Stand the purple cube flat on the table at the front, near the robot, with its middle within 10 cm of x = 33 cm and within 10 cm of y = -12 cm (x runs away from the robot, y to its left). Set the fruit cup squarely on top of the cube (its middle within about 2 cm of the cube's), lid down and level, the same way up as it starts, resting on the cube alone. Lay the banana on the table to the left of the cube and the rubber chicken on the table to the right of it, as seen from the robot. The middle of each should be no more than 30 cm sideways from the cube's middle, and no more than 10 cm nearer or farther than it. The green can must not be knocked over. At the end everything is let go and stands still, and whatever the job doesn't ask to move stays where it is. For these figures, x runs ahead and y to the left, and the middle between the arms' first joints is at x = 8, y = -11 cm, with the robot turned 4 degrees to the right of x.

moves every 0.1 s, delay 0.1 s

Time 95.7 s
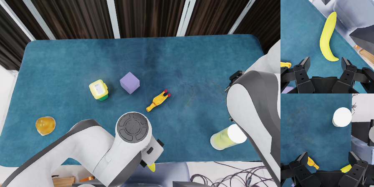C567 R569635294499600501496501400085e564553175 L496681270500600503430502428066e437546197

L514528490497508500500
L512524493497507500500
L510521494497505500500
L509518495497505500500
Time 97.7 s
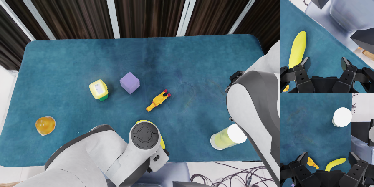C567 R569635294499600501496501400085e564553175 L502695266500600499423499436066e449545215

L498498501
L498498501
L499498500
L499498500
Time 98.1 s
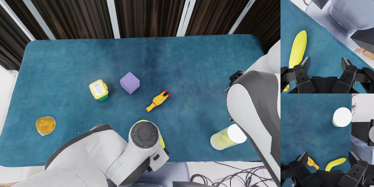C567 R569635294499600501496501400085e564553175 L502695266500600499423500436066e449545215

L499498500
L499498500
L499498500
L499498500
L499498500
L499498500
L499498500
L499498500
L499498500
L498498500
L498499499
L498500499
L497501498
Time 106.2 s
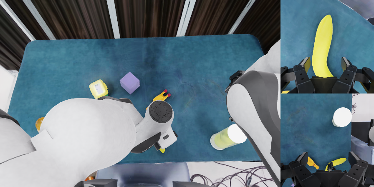C567 R569635294499600501496501400085e564553175 L512706285499600500415499447066e462552242

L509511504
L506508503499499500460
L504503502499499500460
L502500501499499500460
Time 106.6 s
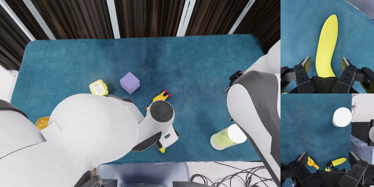C567 R569635294499600501496501400085e564553175 L514708286500600500416500446056e464553244

L500497500500500500460
L499496499500500500464
L498497499500500500465
R497503502500499500485 L498493499500500500465
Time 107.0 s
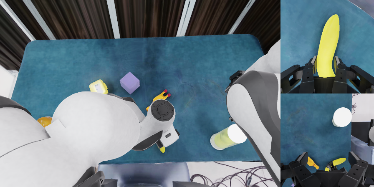C567 R569635294499600501496501400085e564553175 L515708287500600500416500446035e464554245

R494506504500498500485 L498490499
R486515509500494500487 L494481499
R478525514499491500500 L489472499
R471535518498488500500 L476468500
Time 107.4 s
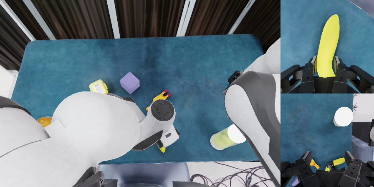C567 R567636295499600502498502400070e565553176 L515708287501600500416501446035e464553245

R467541521498487500500 L462467500
R466543522497486501500 L451469499
R475533517497490501500 L457476495
R475532517497490502500 L454480493
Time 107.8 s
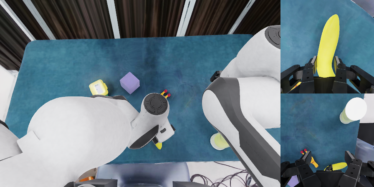C567 R559645300501600502510502401070e566549183 L509702290501600500416501445035e459551240

R474532518498489502500 L451483492
R470534521498487502500 L446484493
R475529517498490501500 L453485494
R473531518497490501500 L451486495
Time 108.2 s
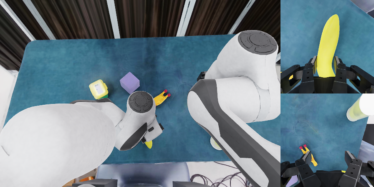C567 R552653304501600502520502402070e566547192 L498700291501600500416501446035e455548235

R471532521497489501500 L450487494
R468534524498487501500 L446489494
R473528520498490501500 L455489493
R473531521497490501500 L458492493
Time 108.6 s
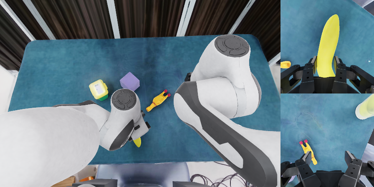C567 R545660309501600502529502404070e565545202 L486699292500600500416500446035e451547232

R472532522497489501500 L461494493
R469535525498487501500 L459497494
R474530520498490501500 L467496494
R474533521498489501500 L474500494
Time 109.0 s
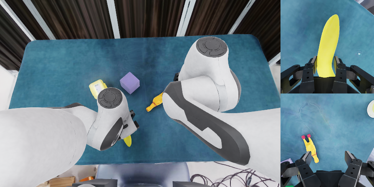C567 R538668313500600502539501408070e563544214 L476700292499600499416499446035e449546231

R474535522498488500500 L481503493
R471538524498487500500 L483506493
R477531520498489500500 L486506493
R477535521498489499500 L488507493
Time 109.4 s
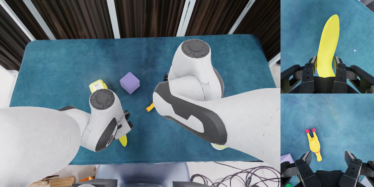C567 R530676318499600501547501412070e560546225 L472701292500600500416500445035e448546232

R479535521499489499500 L491508494
R479535520499488499500 L492508494
R481532517499489499500 L492507495
R485530515499491499500 L492505495
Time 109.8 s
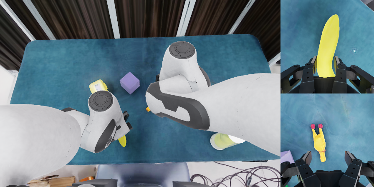C567 R524684322499600500555501417070e558548235 L471703292500600500417500445035e448547233

R489527513500492499500 L492503495
R492524511500493499500 L492502496
R493521509500494499500 L492501496
R494518508500494499500 L493501496
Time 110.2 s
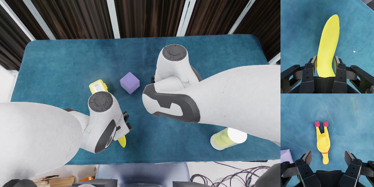C567 R521690324500600500560500420070e556551242 L471704292500600500416500445035e449547234

R495516508500495499500 L495500496
R496515507500495499500 L498500497
R497516506500496500500 L501499498
R497516506500497500500 L502498499
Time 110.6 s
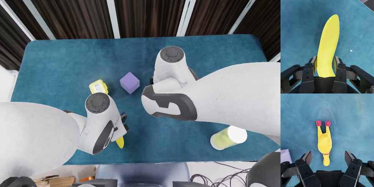C567 R520693325500600500562500421070e555552245 L468704291500600500416500446035e448547235

R498514505499497499500 L502498500
R499512505499497499500 L502498500
R499509506 L502498500
R499508506 L501498500
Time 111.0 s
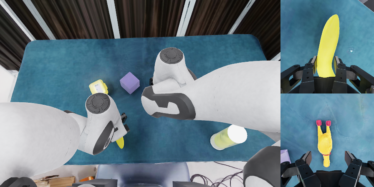C567 R520695325500600500562500422070e555553247 L469704291500600500415500447035e448547235

R499507505 L501498500
R499508505 L500498501
R499507504 L500498501
R500506503 L500498501
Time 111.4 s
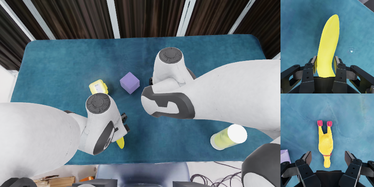C567 R520695325500600500563500423070e555554248 L469704291500600500416500446035e448547235

R500503502 L500498501
L500498501
L500498500
R501498500
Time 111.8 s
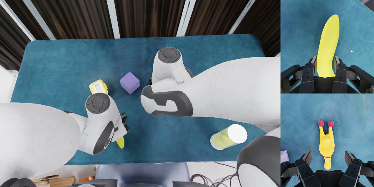C567 R519697326500600499564499423070e554555250 L469704291500600500416500446035e448547234

R501498499
R501498499
R500498498
R500498498
R500498498
R501498499
R501498499
R501498499
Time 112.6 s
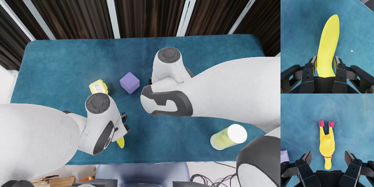C567 R519697326500600499564499423070e554555250 L469704291500600500416501446035e448547234

R501498499
R501498499
R501498499
R501498499
R501498499
R501498498
R501499498
R501500498
R501500497
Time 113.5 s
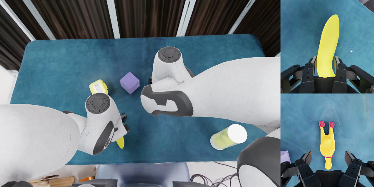C567 R519696326500600500564500423070e554555249 L469704291500600500416500446035e448547234

R501501497
R501500498
hold
hold
hold
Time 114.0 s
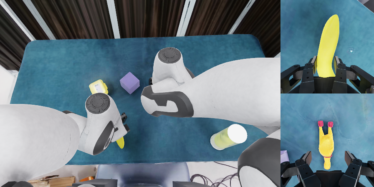C567 R520696326500600499564499423070e554555249 L469704291500600500416500446035e448547234

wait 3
R498506502
R497511503
R496522503
R496534504
R496539503
R496541503
R495535503
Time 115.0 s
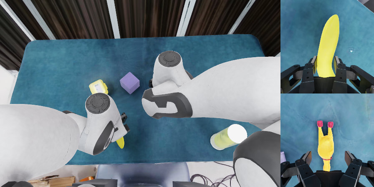C567 R520701325500600500565500424070e554556252 L469704291500600500416500446035e448547234

R495527504
R494519506
R494513507
R494510508 L500503501
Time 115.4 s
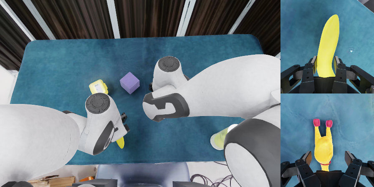C567 R520707324500600499565499424070e553558255 L469704291500600500416500446035e448547234

R494510508 L500506501
R495510508 L500509500
R495510508 L500512501
R495511507500501500460 L500513501
R496511506500501500460 L501513501
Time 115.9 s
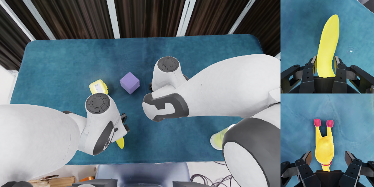C567 R520707325500600500564500423069e553559256 L469704290500600500416500446035e448547234

R497508504500501500460 L501513502
R499504503500500500460 L501512503
R500500501500500500463 L501512503500500500531
R500498501500500500472 L501513503500500500531
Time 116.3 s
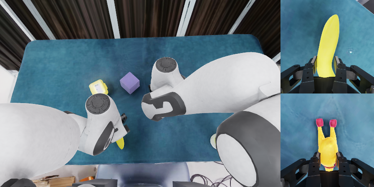C567 R519710326500600499564499423028e552561259 L469704290500600499416500446035e448547235

R500495501500500500472 L501513503500500500531
R500491500500500500472 L501512503500500500523
R503482497 L501506503500500500511
R505473493 L501499504
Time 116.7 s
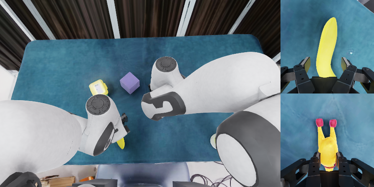C567 R519710327500600500564500423028e552561258 L469706290500600499416500446066e449547236

R514469480 L501489506
R523466468 L502480508501499500500
R528468459 L502474509
R533472449 L505470519500497500519
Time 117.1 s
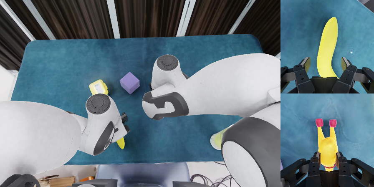C567 R521706326501600501563500423028e553558255 L469704290500600499416500446066e448547235

R534476445 L507470529500496500519
R535479443 L510472538500495500518
R527483455 L508480532500496500505
R527485455 L510486534499495500500
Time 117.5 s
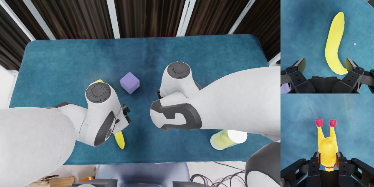C567 R529702315502600499563498422028e556553246 L471696298501600501417501444085e447546229

R528487455 L510490537499495501500
R531488451 L512492543498494501500
R526489459 L510497536498495501500
R526491460 L510501539498495501500
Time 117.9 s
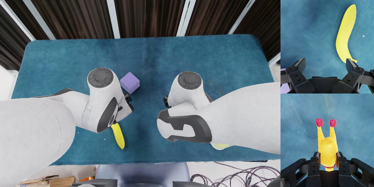C567 R536701305501600499563498422028e558549239 L474690308501600502419502441085e447546230

R526493461 L510504542497495502500
R528496460 L511503548497495502500
R523496467 L509505539497496502500
R520499473 L508505542498496502500
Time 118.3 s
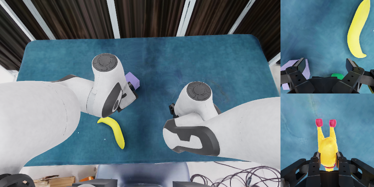C567 R541702297501600499563498423028e560548234 L477688318502600501422503437085e448547236

R516501478 L508506544498496503500
R515505481 L509504550498495503500
R513504484 L506505541498496503500
R512504487 L506507543498496503500
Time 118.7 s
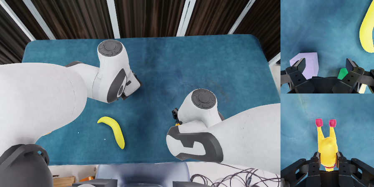C567 R544703293501600499563499422028e560547232 L480687328502600501424503435085e450550243

R510504489 L505510542498496503500
R509505491 L504510542499496503500
R509506491 L504510539499496503500
R509505491 L502514533499496503500
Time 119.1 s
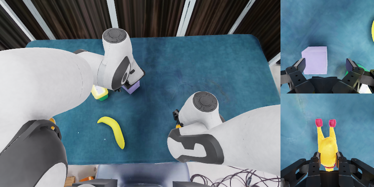C567 R544704292500600500563500422028e560547233 L483687338503600501427503432085e451553250

R509505491 L501516527498497503500
R509504492 L500517522498498503500
R509503492 L499516519499498503500
R509503492 L498514517499498504500
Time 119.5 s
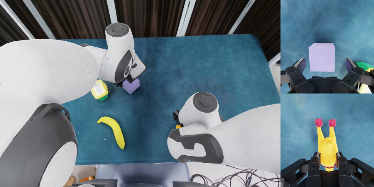C567 R544704291500600500563500422028e560548233 L485689344503600500428502431085e452556255

R508503493 L498512515499498504500
R505501495 L497513513499498503500
R502500497 L497514510499499503500
L496515509500499503500
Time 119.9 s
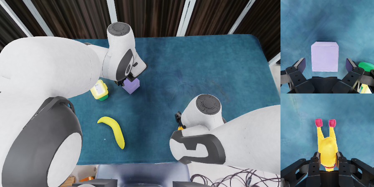C567 R547705290500600499564499423028e561548233 L485691346503600500429502430085e453558258

R498499500 L497512508500499503500
R498499501 L497510509500499503500
R498499500 L497508510501499503500
R498499500 L497507510501499503500
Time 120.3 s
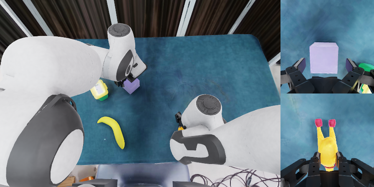C567 R547705290500600500564499423028e561548233 L485693346503600499429501429085e453558259

L497507510501499503500
L497507510501500503500
L498507508
L500506506
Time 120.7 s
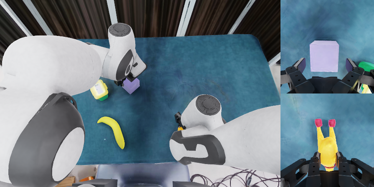C567 R546705289500600500564499423028e561548233 L484693347501600499429500429085e453559260

L501504503
L502501501
L502499500
L501497499
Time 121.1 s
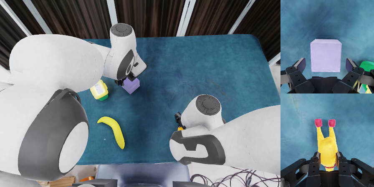C567 R546705289500600500564499423028e561548233 L484695349500600499429500429085e454560262

L499497499
L499498499
L498498499
L499498498
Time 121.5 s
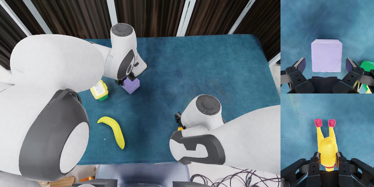C567 R546705289500600500564499423027e561548233 L484695349500600500429500429085e454560262

L499498498
L499498498
L499498498
L499498498
L499498498
L499498498
L499498498
L499498497
L499499497
L499500497
L499500497
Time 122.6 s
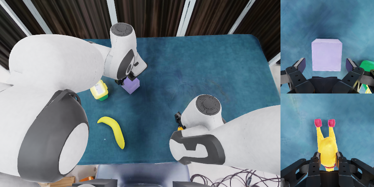C567 R546705289500600500564499423027e561548233 L484695349500600500429500429085e454560261

L500500498
hold
hold
hold
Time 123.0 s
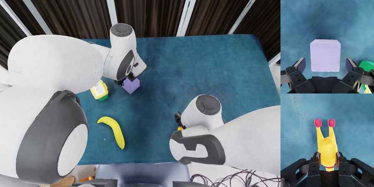C567 R546705290500600500564500423027e561547233 L484695348500600500429500429085e454560261

hold
R500503500 L501505502
R500506500 L502510503
R500510500 L502519503
R500513500 L502529503
R500514500 L502533503
R501516499 L502535503
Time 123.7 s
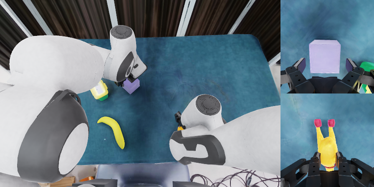C567 R546705290500600500563500422027e561547233 L484697348500600500429500429085e454560262

R501516499 L502529504
R502515498 L502523504
R501515499499498500540 L501516505
R501515499499498500540 L501511506
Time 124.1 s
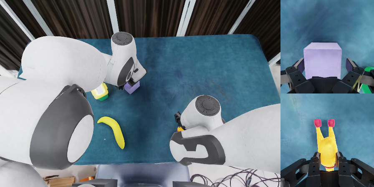C567 R546706290500600500563500422027e561548234 L484703347500600500429500430085e455563265

R501514499499498500540 L501509507
R501514499499499500533 L501508507
R501509500499499500520 L501508506
R501504500499499500508 L501508506
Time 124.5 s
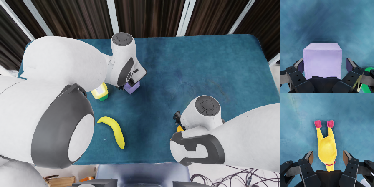C567 R546706290500600500563500422066e561548235 L484704347500600500429500430085e455563265

R502490500 L501508506500499500460
R502476501 L502507506500499500460
R510466509500498500515 L502505505500500500460
R518459517501497500515 L501502503500500500460
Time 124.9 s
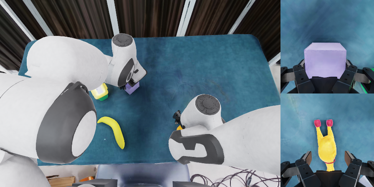C567 R546704290500600499562499421071e561547232 L484706348500600500429500429064e455565267

R525457522501497500513 L501502501499500500460
R522470516500497500500 L500501500499500500460
R525475518 L500501500499500500460
R526479521
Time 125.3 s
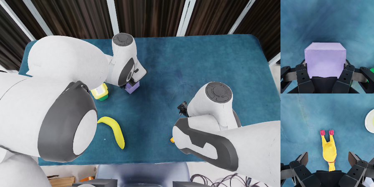C567 R551692295500600501562500422085e563545219 L484706349500600500429500430060e455565267

R529479524499497500500
R531479527499497500500 L500498499
R532480527499497500500 L500494498
R527485522499497499500 L501485495
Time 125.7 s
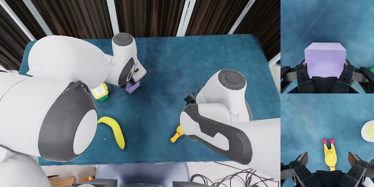C567 R557685302500600501562501421085e564544216 L484706349500600500429500430060e455565267

R522490516499496499500 L502476491
R515496508498496499500 L505472477
R511500503498496499500 L509468463
R509503501498496498500 L510468455
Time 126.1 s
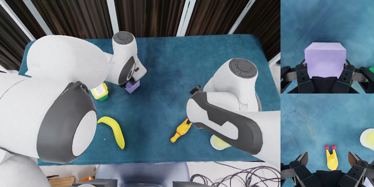C567 R561681307499600501561502421085e565544216 L485704348500600500429500430060e455564266

R509504500499496498500 L510471445
R509504500499496498500 L509475439
R509504500499496498500 L508478437
R508504500499497499500 L505481450
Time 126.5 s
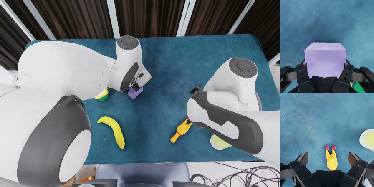C567 R562681307499600501562501422085e565544216 L489700337500600498429499430060e455559259

R506504500 L505483451
R504503500 L506484450
R501503501 L508485445
R500503501 L505486455
